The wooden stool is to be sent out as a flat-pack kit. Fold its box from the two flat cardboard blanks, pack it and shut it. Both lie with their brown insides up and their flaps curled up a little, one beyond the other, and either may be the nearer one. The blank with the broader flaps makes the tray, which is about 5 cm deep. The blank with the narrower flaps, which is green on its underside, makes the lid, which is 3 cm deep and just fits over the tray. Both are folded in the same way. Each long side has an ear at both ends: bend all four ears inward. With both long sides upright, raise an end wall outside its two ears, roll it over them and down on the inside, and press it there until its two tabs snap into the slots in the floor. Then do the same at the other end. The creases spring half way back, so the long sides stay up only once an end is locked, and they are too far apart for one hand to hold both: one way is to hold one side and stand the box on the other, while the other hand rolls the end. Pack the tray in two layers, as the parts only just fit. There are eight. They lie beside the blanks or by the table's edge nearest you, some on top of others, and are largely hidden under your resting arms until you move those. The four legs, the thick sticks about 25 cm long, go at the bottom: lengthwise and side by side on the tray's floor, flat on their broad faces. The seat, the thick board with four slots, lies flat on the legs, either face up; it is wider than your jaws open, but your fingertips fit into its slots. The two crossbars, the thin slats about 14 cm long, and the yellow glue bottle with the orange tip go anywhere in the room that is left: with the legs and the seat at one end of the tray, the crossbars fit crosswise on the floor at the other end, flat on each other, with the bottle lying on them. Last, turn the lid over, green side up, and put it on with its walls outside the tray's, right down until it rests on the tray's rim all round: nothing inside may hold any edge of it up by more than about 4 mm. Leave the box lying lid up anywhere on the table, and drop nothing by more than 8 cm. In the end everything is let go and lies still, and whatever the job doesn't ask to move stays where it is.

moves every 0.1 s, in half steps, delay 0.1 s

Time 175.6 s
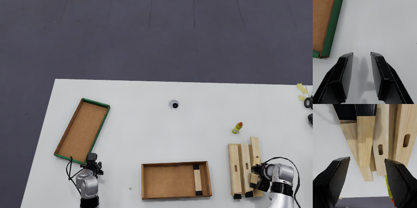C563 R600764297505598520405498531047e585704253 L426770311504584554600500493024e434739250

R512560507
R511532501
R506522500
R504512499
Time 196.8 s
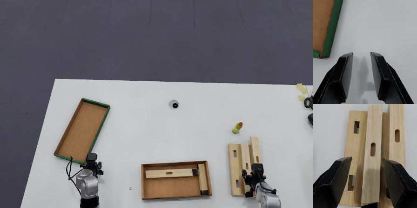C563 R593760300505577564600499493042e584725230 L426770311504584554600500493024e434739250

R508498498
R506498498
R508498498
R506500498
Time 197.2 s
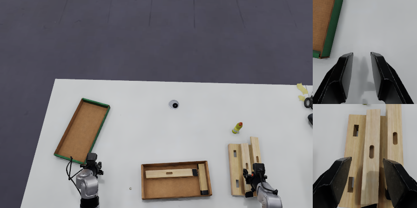C563 R593760300504577564600501493042e584725229 L426770311504584554600500493024e434739250

R503500497
hold
hold
hold
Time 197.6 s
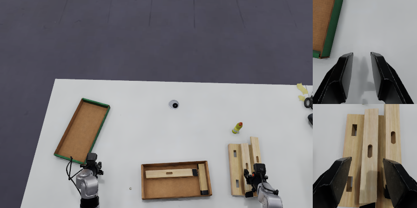C563 R594760300505577564600500492042e584725230 L426770311504584554600500493024e434739250

hold
R501522510500500500506
R504542520500500500506
R504558528
R505566526
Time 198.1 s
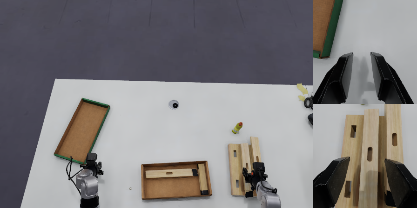C563 R594765303505576565600500492048e584727231 L426770311504584554600500493024e434739250

R502560516
R501556504
R498540501
R497526503
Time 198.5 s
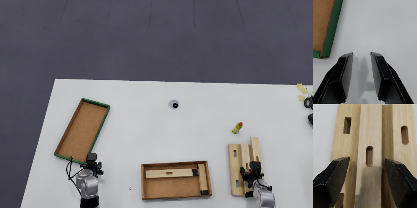C563 R595774304505577564600500492048e583730233 L426770311504584554600500493024e434739250

R497512503
R496506501
R496502501500498500460
R496502501500500500460
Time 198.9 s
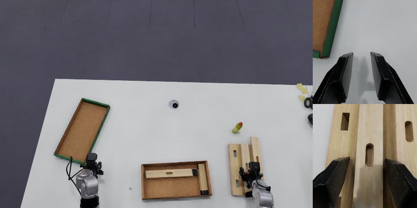C563 R595775304505577564600500492034e583731233 L426770311504584554600500493024e434739250

R496504501500500500466
R494504502500498500467
R494504502500498500467
R496502499
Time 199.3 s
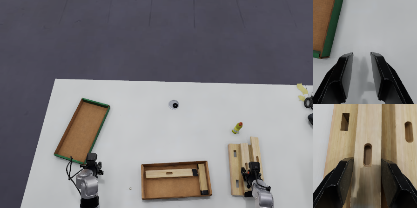C563 R595775305506576564600500492034e583731233 L426770311504584554600500493024e434739250

R496502499
R496502499
R498502499
R498480499
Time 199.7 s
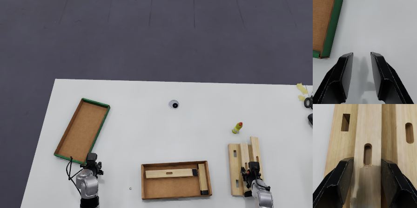C563 R595775305506576564600499492034e583730233 L426770311504584554600500493024e434739250

R498458499
R451452504501476502490
R409454516505454503490
R378462516505436503490
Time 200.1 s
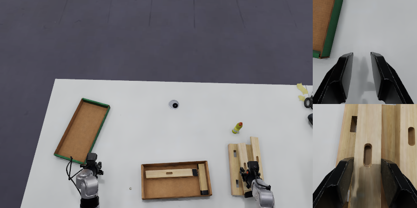C563 R587770305497577563600501505034e584728234 L426770311504584554600500493024e434739250

R372470512503434503490
R377472508503432503490
R382476502503432503490
R388480494502432501490
